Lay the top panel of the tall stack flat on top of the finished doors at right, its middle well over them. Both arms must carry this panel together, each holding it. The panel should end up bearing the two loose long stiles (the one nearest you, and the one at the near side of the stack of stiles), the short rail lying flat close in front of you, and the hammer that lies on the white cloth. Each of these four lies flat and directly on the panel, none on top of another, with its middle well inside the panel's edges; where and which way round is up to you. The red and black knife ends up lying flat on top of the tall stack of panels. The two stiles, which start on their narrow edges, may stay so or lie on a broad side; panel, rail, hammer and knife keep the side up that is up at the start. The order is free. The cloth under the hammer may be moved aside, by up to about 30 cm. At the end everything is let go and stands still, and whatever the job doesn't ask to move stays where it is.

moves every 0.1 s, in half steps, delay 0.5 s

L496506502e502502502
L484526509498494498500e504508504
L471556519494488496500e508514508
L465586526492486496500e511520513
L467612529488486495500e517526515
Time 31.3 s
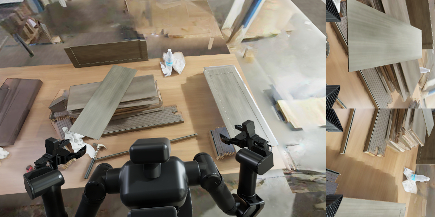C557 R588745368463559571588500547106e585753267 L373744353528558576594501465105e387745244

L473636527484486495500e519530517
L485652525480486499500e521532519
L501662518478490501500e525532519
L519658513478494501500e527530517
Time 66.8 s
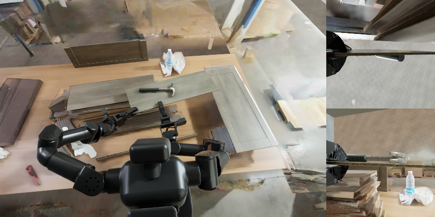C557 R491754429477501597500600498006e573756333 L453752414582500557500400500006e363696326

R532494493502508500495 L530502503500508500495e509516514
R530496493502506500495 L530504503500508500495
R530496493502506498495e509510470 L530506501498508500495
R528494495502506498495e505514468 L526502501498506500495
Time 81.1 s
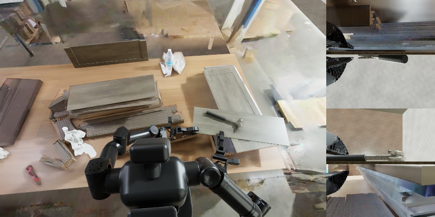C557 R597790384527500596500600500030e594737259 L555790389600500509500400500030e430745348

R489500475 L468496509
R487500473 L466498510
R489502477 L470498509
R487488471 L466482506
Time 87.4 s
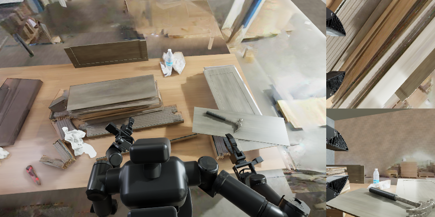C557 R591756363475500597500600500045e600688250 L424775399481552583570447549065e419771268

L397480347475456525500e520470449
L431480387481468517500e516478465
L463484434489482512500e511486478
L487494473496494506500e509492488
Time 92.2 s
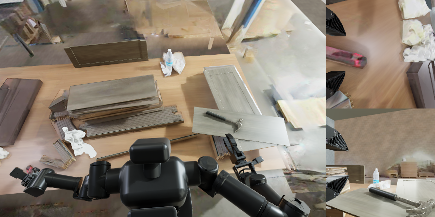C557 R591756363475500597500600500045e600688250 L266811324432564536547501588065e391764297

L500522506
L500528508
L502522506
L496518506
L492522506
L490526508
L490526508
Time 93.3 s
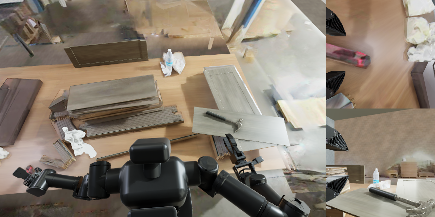C557 R591756363475500597500600500045e600688250 L265819326432564536547501588065e390763298

L498502502502500500460
L498500500502500500460
L498498500500500500460
L500498500500500500462
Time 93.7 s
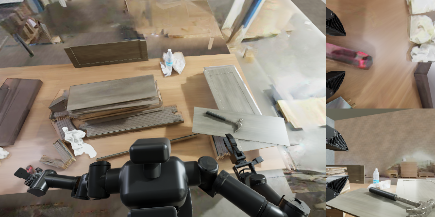C557 R591756363475500597500600500045e600688250 L263823327432564536547501588065e388762298

L502500500500500500472
L502504500500500500474
L502504500500500500474
L502504500500500500475
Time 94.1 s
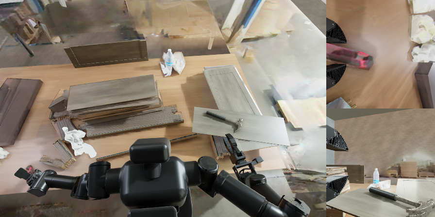C557 R591756363475500597500600500045e600688250 L263823327432564536547500588034e387762298

L504498500
L504494500
L502472500
L500452500500500500476
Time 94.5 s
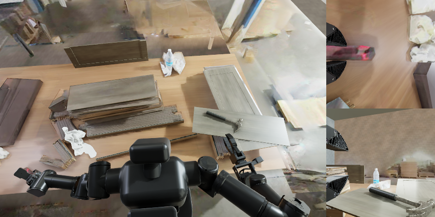C557 R591756363475500597500600500045e600688250 L262823327432564536547500588026e387762298

L494426502500500502478
L492412502500500502478
L488400503500500502478
L486396501
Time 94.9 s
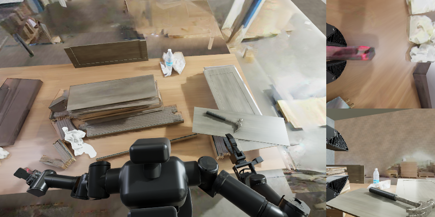C557 R591756363475500597500600500045e600688250 L263822327432564536547500588024e387762298

L490416504
L492436502
L496468502
L496484502
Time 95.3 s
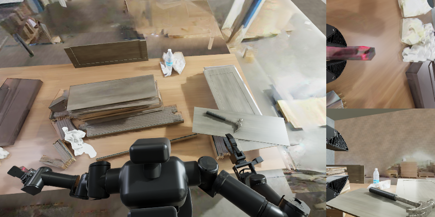C557 R591756363475500597500600500045e600688250 L263806327433565536546499589023e386761298

hold
hold
L499496512e500500502
L502488540502506502490e498498508
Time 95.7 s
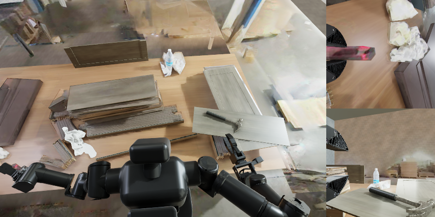C557 R591756363475500597500600500045e600688250 L261794327432565536546499589023e383759298

L504476580508512502490e495494518
L509462620510518504490e491488526
L517450655512522505490e489482534
L530440681514528505490e486478539
L543430700514530505490e484474543
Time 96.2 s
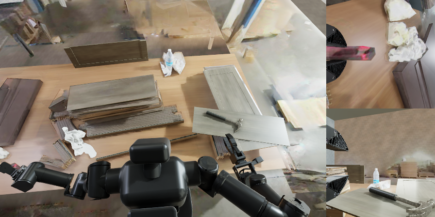C557 R591756363475500597500600500045e600688250 L261793329433565536547500588023e383759299

L561420711514532507490e484468547
L579412716514536507490e486464549
L597410712512536505490e484460551
L609406703510536504490e484454551
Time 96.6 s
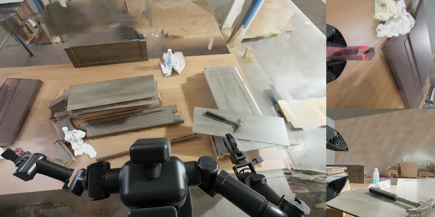C557 R591756363475500597500600500045e600688250 L265784359438559552560493580023e381755305

L624410688508536506490e484452549
L633418668504536506490e486450545
L638428648500534504490e484446543
L633440624496530504490e484444539
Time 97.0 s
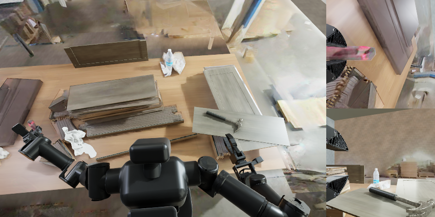C557 R591756363475500597500600500045e600688250 L278770396449552568575489565023e378750313

L626454602494528506490e487448533
L617468579492524506490e489450528
L603480561490520506490e489452524
L590492542488518505490e489452520
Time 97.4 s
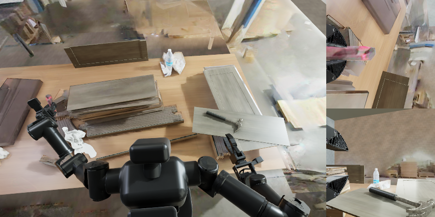C557 R591756363475500597500600500045e600688250 L307751436468547582590489541023e375739323

L575502527486514505490e491456516
L557510515484510505490e491458514
L544514506486508503490e492462510
L530514499488504503490e492468506
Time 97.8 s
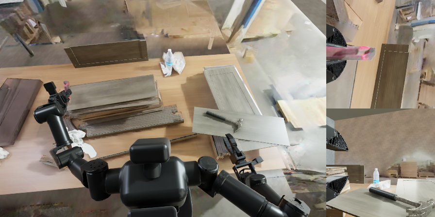C557 R591756363475500597500600500045e600688250 L331744453482551584597493525023e372729329

L520514497488502503490e494474504
L514512497490502502490e496478504
L506508494494502502490e496486502
L500504494e496494498
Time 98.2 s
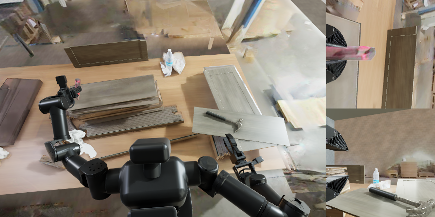C557 R591756363475500597500600500045e600688250 L345746457488559580598497517023e370721332

Le498496500
hold
hold
hold
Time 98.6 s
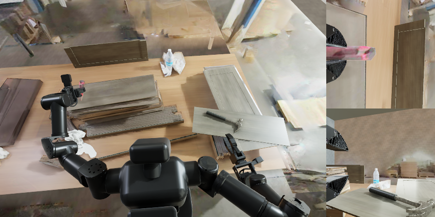C557 R591756363475500597500600500045e600688250 L348748456488564576599500516023e369717332

hold
hold
hold
L500506502
